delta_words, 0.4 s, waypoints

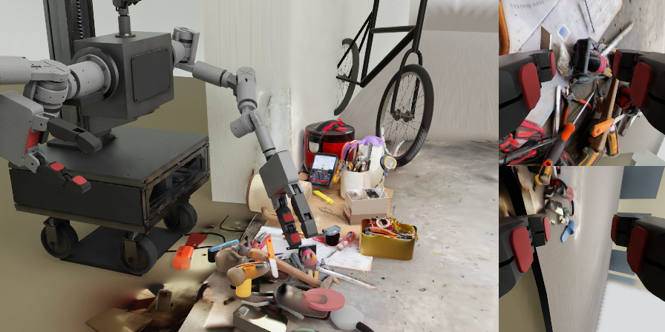R -423 493 1345, 88 36 -29, 35 -93 -11, 106. L 175 844 1619, 33 76 -55, 29 -64 -71, 106. Camera 904, 0 34 94, 100 0 0

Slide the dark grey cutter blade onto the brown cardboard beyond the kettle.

L right 10 up 2 away 10 cw 1 tipright 1
